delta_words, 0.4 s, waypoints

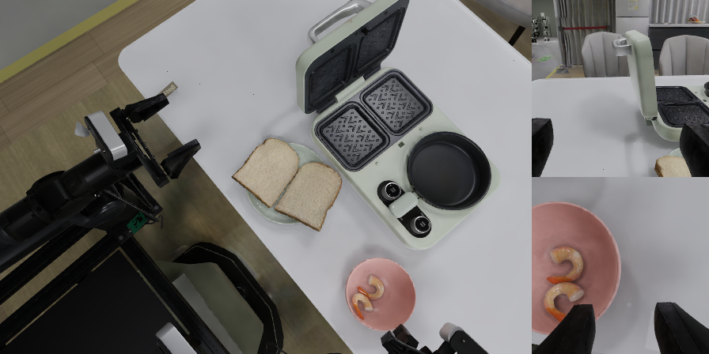R 247 657 -113, 16 91 38, 74 14 -66, 36. L -153 572 248, 81 2 58, 58 4 -81, 83. Camera 770, 0 97 26, 100 0 0

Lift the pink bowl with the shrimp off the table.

R right 2 down 2 away 13 tipnear 1 ccw 2 tipleft 7 close 1
